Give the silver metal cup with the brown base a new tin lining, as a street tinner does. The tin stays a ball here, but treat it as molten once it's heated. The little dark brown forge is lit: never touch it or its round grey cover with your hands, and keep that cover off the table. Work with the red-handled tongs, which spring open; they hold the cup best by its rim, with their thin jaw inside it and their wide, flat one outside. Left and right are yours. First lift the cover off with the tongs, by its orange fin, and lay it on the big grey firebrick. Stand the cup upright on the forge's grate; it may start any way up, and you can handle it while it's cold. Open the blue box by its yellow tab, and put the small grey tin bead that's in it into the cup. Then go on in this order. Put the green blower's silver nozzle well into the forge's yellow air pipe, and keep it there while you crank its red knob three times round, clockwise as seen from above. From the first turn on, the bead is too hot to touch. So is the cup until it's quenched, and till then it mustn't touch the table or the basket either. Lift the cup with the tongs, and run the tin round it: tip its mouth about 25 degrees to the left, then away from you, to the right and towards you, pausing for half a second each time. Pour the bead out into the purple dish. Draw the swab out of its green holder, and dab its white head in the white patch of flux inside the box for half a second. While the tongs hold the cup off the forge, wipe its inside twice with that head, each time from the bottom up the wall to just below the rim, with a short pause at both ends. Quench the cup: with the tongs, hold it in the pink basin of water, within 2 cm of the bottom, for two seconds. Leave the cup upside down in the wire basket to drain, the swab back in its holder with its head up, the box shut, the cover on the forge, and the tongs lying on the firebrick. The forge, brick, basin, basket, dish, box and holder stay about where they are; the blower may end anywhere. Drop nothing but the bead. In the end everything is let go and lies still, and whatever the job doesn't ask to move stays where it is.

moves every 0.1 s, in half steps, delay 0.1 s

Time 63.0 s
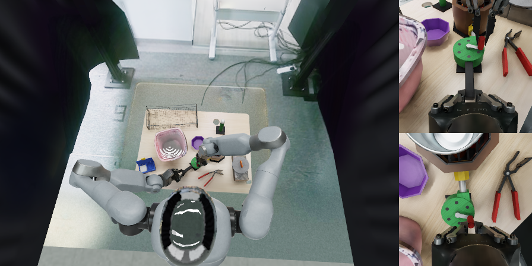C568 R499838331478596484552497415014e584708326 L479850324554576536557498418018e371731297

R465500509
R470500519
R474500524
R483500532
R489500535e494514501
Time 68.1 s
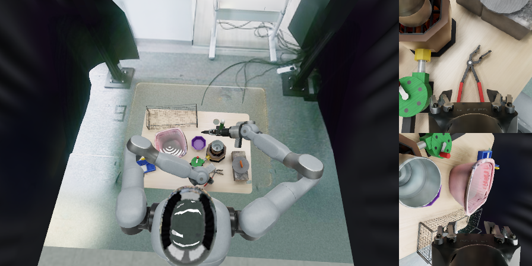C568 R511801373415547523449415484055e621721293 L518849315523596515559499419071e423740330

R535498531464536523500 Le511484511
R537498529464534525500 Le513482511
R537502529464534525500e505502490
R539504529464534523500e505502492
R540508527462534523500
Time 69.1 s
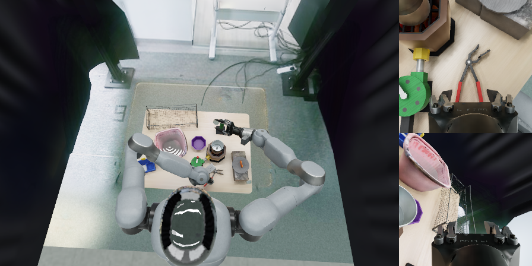C568 R530800388419527552516424563055e624727285 L518849314523596515559498419071e426737332

R547524514467530533500
R547530508467526535500
R545528508469524539500e496544476
R545532506469522541500e492552475
R543532504470520543500
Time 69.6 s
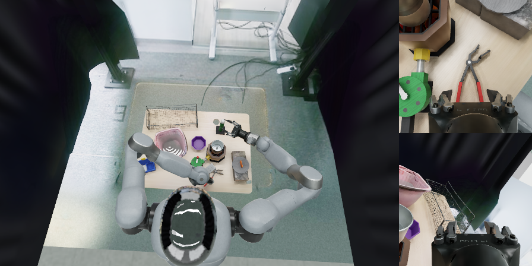C568 R540804390424518563551455574055e623734282 L518849314523596515559498419071e426737332

R541532506470516543500
R539530507472514545500
R533524509477510538500e474562482
R525522508481506532500e472564478
R519508510490508519500
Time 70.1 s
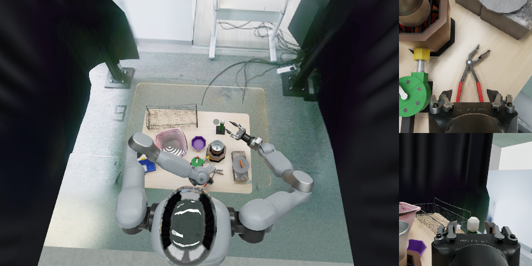C568 R549809392426505567567496574055e619745279 L518849314523596515559498419071e426737332

R508508505
hold
hold
hold
L502512502
L502526500
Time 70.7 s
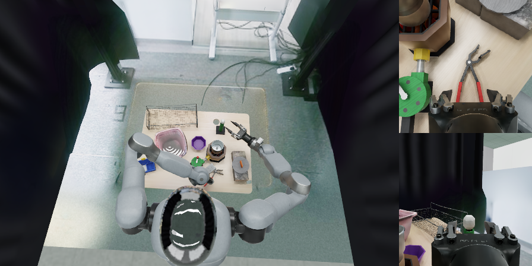C568 R550810393427505569569498573055e617748278 L518850314523596515559498419071e426737332

L500532500
L498532500
L500518502
L498508502
L500502500500500500474
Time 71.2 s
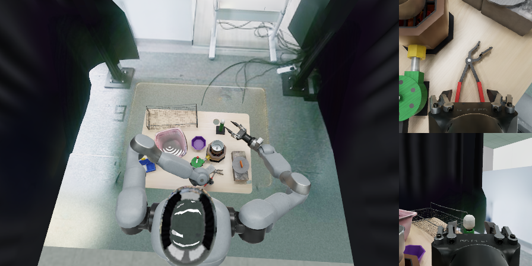C568 R550810393427505569569498573055e617748278 L518855314523596515559498419071e427740331

L500502500500500500474
L500502500500500500482
L500502500500500500495
hold
hold
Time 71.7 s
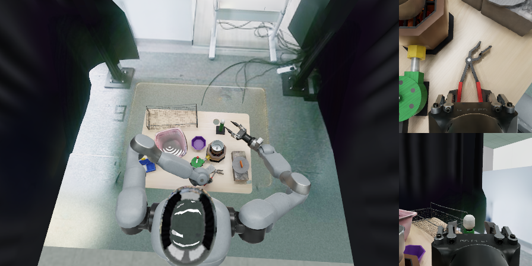C568 R550810393427505569569498573055e617748278 L518855314523596515559498419048e427739331

hold
L500488500
L500474500
L502454502
L504442504
L504448502
L504456500
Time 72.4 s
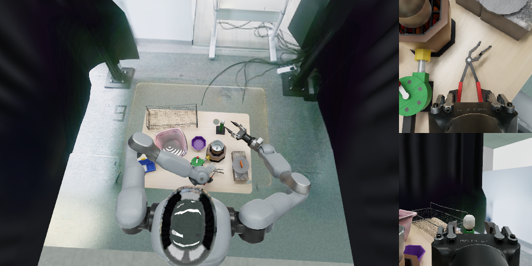C568 R550810393427505569569498573055e617748278 L518846314523596515559498419048e426736332

L500476500
L502488502
L500496502
L500496502
L500496502
L500496502
L500496502
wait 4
L501480512503512494500
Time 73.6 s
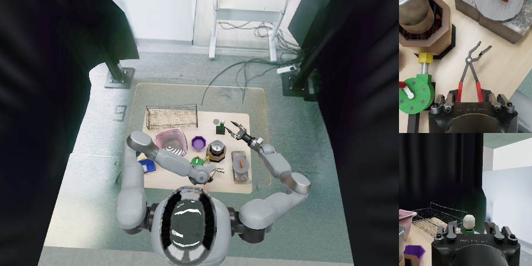C568 R550810393427505569569498573055e617748278 L518843314523596515559498419048e422731333

L500464524509524487500
L498440540514534479500
L496424541518540472500e422408501
L492414551522540472500e421398493
L492412547524542474500
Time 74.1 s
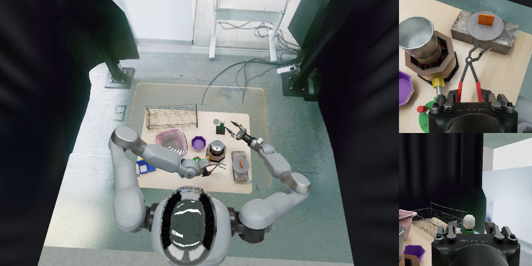C568 R550810393427505569569498573055e617748278 L519826326548586517530502405048e409716332

L491412555528542477500
L491412559530542481500
L494414565533542485500
L492418569535540487500
L491426575538540493500e461456469
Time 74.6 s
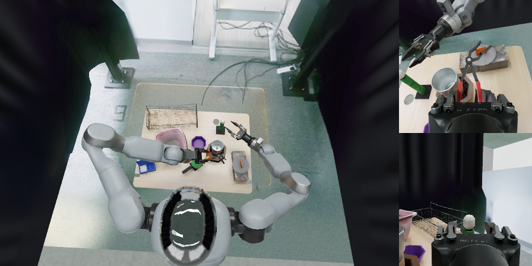C568 R550810393427505569569498573055e617748278 L519802342569570516493529405048e393696326

L489434575540538496500e470466475
L495436575540536498500
L492444573542536502500
L494454569545536504500
L496462565545534504500e497486494
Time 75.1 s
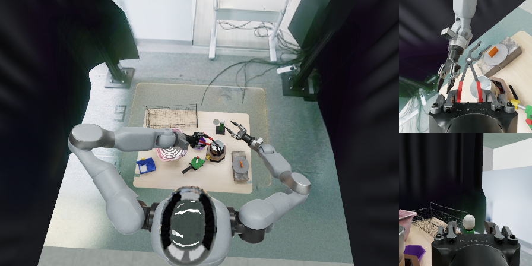C568 R550810393427505569569498573055e617748278 L519785359576564515462562432048e389686321

L499470556547530504500e498498496
L501476552549526504500
L503488538549524506500
L503496534551522506500
L504506524553516505500e503518506
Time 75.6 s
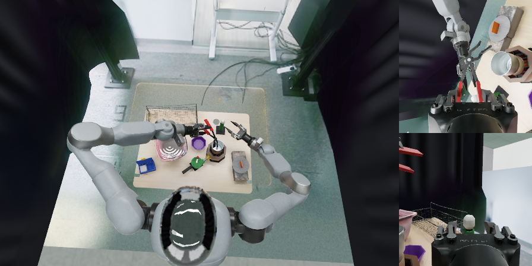C568 R550810393427505569569498573055e617748278 L520778371578558525446582479048e390685322

L506512518555512505500e503528508
L512518501553510503500
L512520501553506503500
L510522497549504506500
L506518499545504508500
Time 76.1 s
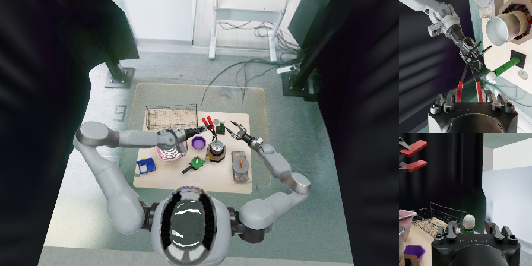C568 R550810393427505569569498573055e617748278 L522780376578542547443578526048e393690325

L504528498527504506500e509542511
L502540498510502503500e496552504
L497528506
L498508504
hold
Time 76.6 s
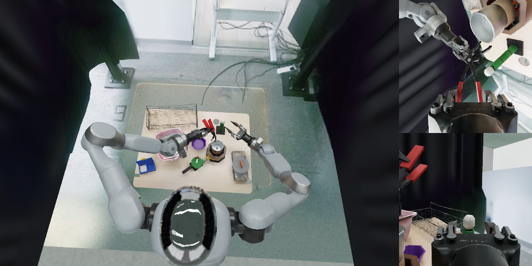C568 R550810393427505569569498573055e617748278 L523785375578538550441572537048e396697328

hold
hold
L500516498
L500530498498502500500
L500538498
L496536502e490542495
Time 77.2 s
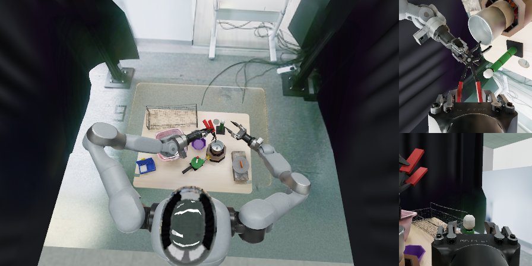C568 R550810393427505569569498573055e617748278 L523789375578538550442573537048e396700328

L498522498e483540489
L496518502
L502518502
L500522500
L500514500e487528491
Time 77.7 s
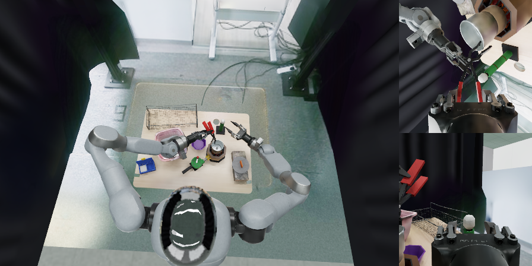C568 R550810393427505569569498573055e617748278 L523794375578538550442573536048e395707327

L500512500e483532487
L498516502
L500516502
L500516500
L500508500500500500460e491520493
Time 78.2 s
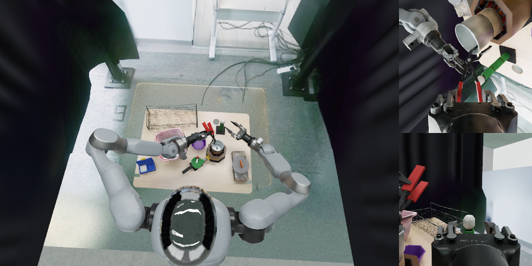C568 R550810393427505569569498573055e617748278 L523797375578538550442573536048e393711326

L500504500500500500460e491516491
L498502502500500500464
L500502498500500500473
L500502498500500500473
L500502498500500500473
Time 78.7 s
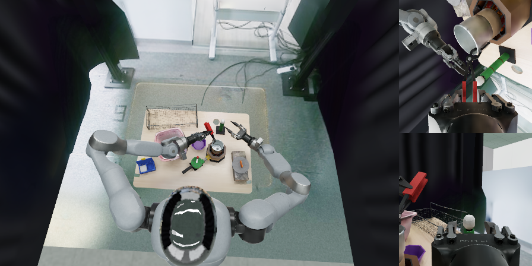C568 R550810393427505569569498573055e617748278 L522798375578538550442572537028e392712325

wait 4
L500486498
L500470498
L508448503500506500490
L512436505500512500490e475476484
L519440512502520500490e481480488
L523456516502528498490
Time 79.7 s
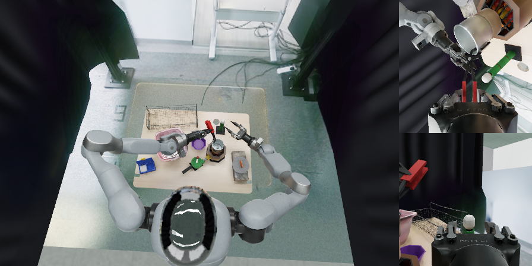C568 R550810393427505569569498573055e617748278 L525788374582539542444572541028e389708323

L522468522504528498490
L514474527504522500490
L508486517502512500490
L501490514
L500496504
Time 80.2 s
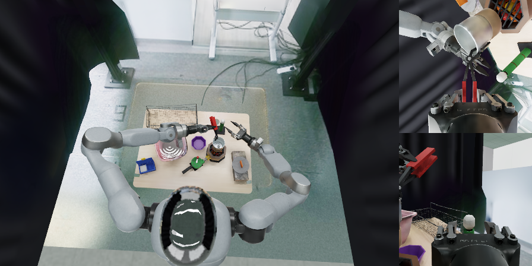C568 R550810393427505569569498573055e617748278 L528783377588538528453572550028e390706324

L502496502
L502496502
L502496502
L502496502
L500496502
L500496502
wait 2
L490502503499500490490
L482504504498500478490
L468522507496498474490
L468522507495498470490
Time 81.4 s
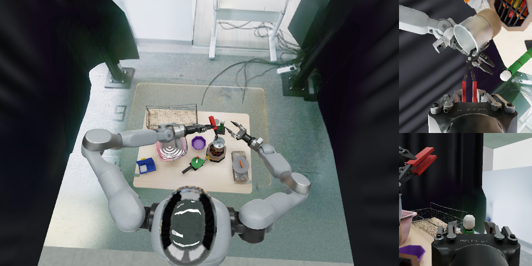C568 R550810393427505569569498573055e617748278 L526783377593526526464579550028e389711323

L469522509497496470490
L469526509497496470490
L473526508496498472490
L477526508496498474490
L485516507499498486490
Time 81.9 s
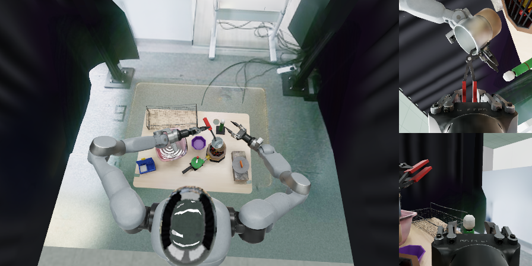C568 R550810393427505569569498573055e617748278 L519786377596499527488587548028e390724320

L494512505
hold
hold
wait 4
L505508510489502507490
L512514519475504512490
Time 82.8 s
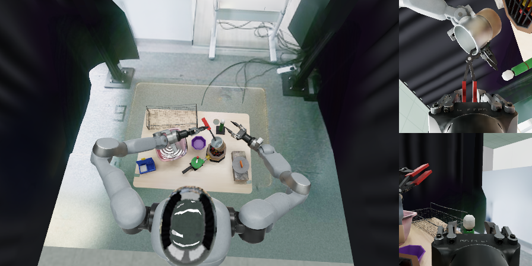C568 R550810393427505569569498573055e617748278 L519789379596502527486589544028e391727321

L516510523471506515490e505480510
L518516521469508517490e509482511
L518512524474508520490
L520508524478508524490
L522502518483506530490
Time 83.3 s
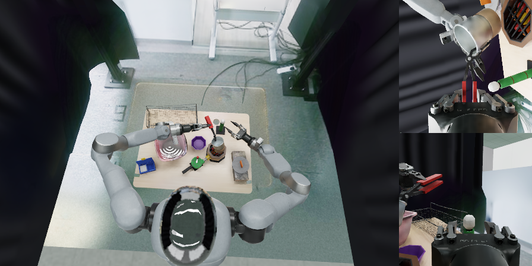C568 R550810393427505569569498573055e617748278 L524793384595525517472594521028e394720325

L521504512487506533490
L524496504491508531490
L524498502491508529490
L512500501495504516490
L502498502
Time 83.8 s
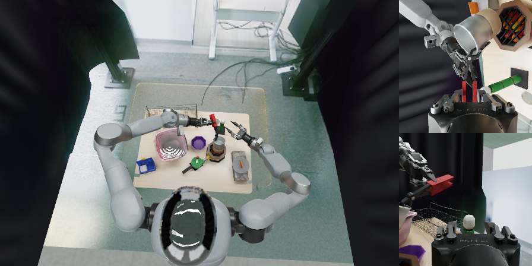C568 R550810393427505569569498573055e617748278 L530793386587549509450585515028e400710330

L494506501
L498504498
hold
hold
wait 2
L508494495505504512490
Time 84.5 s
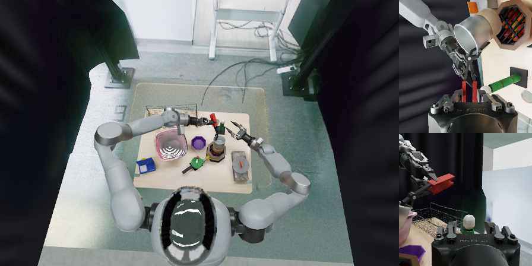C568 R550810393427505569569498573055e617748278 L529794386586550510450585515028e402707331

L518486494510506523490
L531468491514508527490
L531472485517508529490
L530474479522510526490
L528472475526510524490
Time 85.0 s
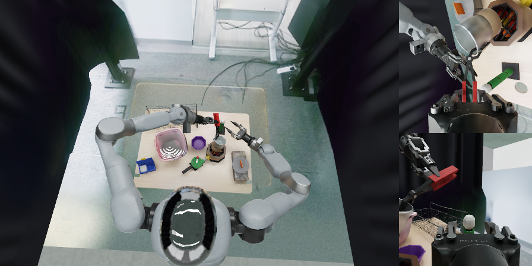C568 R550810393427505569569498573055e617748278 L535790385572568514432567529028e406698333

L523472470530508519490
L523468464531510515490
L518476458529510513490e502482498
L517478464529508509490e502490500
L512486475514506503490
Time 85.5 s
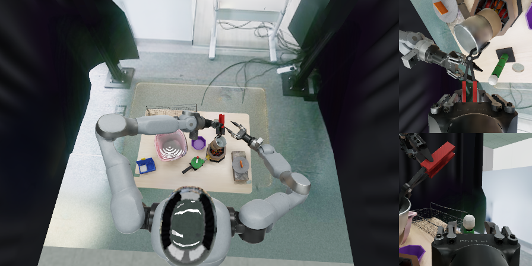C568 R550810393427505569569498573055e617748278 L540783379563571530426545549028e410690334

L505496486
hold
hold
hold
hold
